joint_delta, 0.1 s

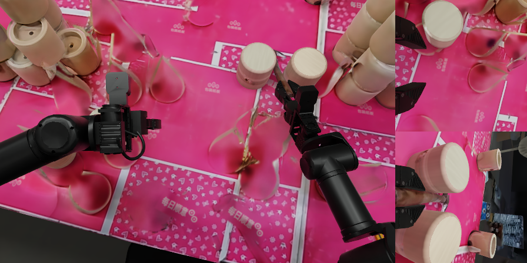R joints -41 -33 51 -62 -53 11 -6, 718 -225 109, 85 21 -48, 24 -97 1, 25. L joints -71 61 -72 -119 149 23 85, 460 201 245, 30 6 -95, 19 -98 0, 62. Camera 214 5 1021, 31 5 -95, 14 -99 0

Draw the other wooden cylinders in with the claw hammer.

R514487503462495508499475 L500500500500500500500499
